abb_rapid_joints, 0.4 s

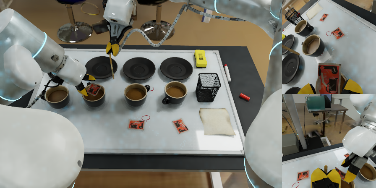R joints -111 26 7 70 -32 -12 -26, 703 122 277, -71 28 -65, 35 94 3, 4. L joints 111 76 37 120 38 62 47, 688 208 130, 11 -55 -83, -74 51 -43, 44. Camera 68 42 831, 64 -3 -77, -3 -100 1
T_ROB_R: MoveAbsJ [-111.3,26.4,6.7,70.4,-31.8,-12.4,-25.7], vmax, fine, tool0;
T_ROB_R: g_MoveTo 4.4;
T_ROB_L: MoveAbsJ [110.9,76.0,36.7,119.6,37.7,62.2,47.0], vmax, fine, tool0;
T_ROB_L: g_MoveTo 44.2;

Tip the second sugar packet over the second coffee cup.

T_ROB_R: g_MoveTo 0.0;
T_ROB_L: MoveAbsJ [130.7,65.5,36.0,124.6,60.8,67.5,60.3], vmax, fine, tool0;
T_ROB_L: g_MoveTo 37.5;
